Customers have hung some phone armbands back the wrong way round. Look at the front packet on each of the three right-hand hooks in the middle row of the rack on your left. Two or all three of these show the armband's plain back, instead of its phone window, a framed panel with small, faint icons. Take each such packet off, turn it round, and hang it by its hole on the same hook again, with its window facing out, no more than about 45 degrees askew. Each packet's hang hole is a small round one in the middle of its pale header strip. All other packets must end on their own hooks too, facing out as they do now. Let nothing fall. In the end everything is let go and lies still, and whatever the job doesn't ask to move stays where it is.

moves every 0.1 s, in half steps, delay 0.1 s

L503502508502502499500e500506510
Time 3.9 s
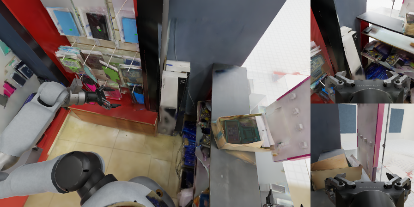C560 R624672254544524586589500454102e530685129 L452679364571560536545500411102e363644257

L512508533507508500500e500518537
L526516565514516499500e502534578
L537524594518522501500e510542614
L547532617522528506500e520540642
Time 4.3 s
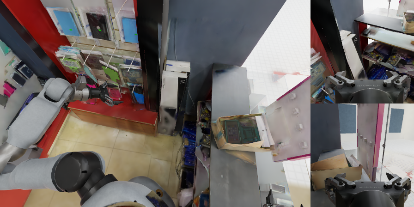C560 R624672254544524586589500454102e530685129 L457682376575557534535510407102e364648271

L552532635529534516500e534526664
L545530648533536525500e546502670
L528518656536536536500e556472667
L496500664537532547500e561442654
